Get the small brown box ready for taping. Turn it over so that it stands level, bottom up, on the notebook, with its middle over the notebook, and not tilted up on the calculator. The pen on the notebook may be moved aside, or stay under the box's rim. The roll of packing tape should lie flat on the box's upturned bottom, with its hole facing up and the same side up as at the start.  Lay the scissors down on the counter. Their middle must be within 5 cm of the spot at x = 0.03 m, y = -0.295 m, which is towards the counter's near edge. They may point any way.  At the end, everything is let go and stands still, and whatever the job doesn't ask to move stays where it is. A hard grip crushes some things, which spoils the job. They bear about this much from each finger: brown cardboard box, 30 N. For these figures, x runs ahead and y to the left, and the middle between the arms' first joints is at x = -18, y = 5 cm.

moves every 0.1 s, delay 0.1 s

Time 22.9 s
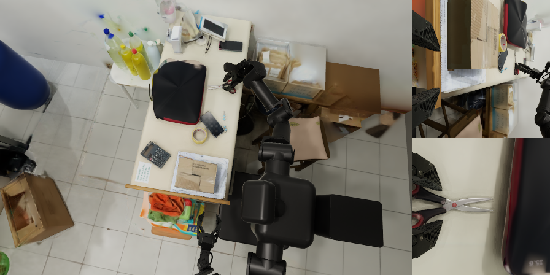C574 R527850440450587497494500600052e594793364 L506828244514547587599500484062e538758123

R499501500500500500460
R500501499500500500470
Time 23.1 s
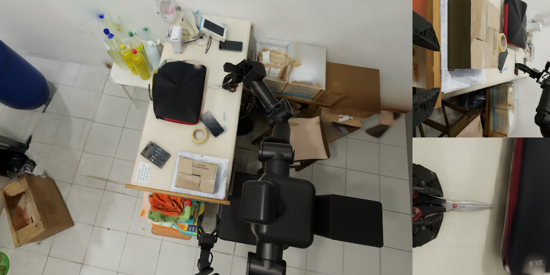C574 R527850440450586497494500600031e594793364 L506828244514547587599500484062e538758123

R500501499500500500470
R500501500500500500470
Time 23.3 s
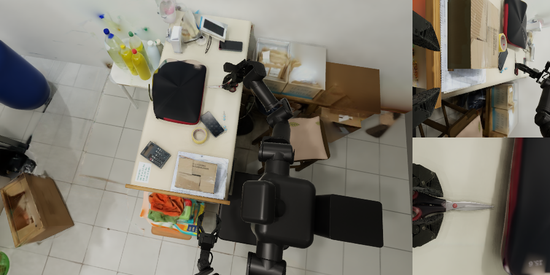C574 R527850440450586497494500600031e594793364 L506828244514547587599500484062e538758123

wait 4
R501497500
R502493500
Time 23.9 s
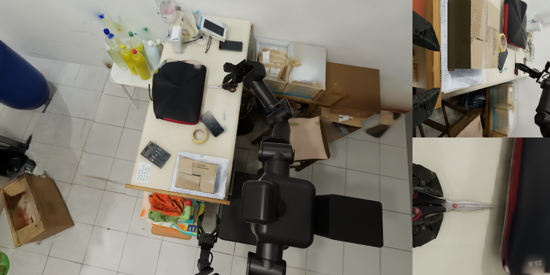C574 R527850440450586497494500600031e594793364 L506828244514547587599500484062e538758123

R503484494
R502475490500498500490
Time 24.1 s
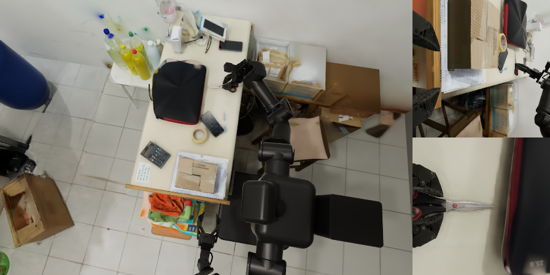C574 R528849439450587497495501600031e595793364 L506828244514547587599500484062e538758123

R501474476501494501490
R502476464501493500490
